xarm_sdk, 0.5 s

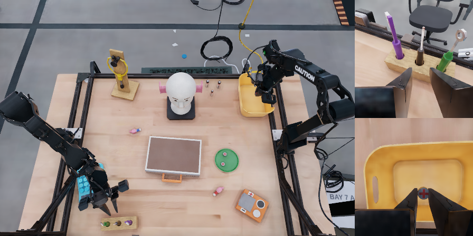R 226 -351 101, -3 23 -97, 100 -4 -4, 15. L -261 234 78, -73 -34 -60, -42 91 -1, 23. Camera -308 -17 1031, 40 2 -91, 1 -100 -1
right.set_servo_cartesian([225.6, -351.4, 100.9, -177.8, -13.5, 87.5])
right.set_gripper_position(157)
left.set_servo_cartesian([-261.5, 233.6, 77.8, -179.5, -53.3, -155.6])
left.set_gripper_position(241)

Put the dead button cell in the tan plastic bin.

right.set_servo_cartesian([241.8, -352.9, 61.1, -179.4, -14.6, 89.9])
right.set_gripper_position(0)
left.set_servo_cartesian([-261.6, 233.4, 77.8, -179.5, -53.3, -155.5])
left.set_gripper_position(246)
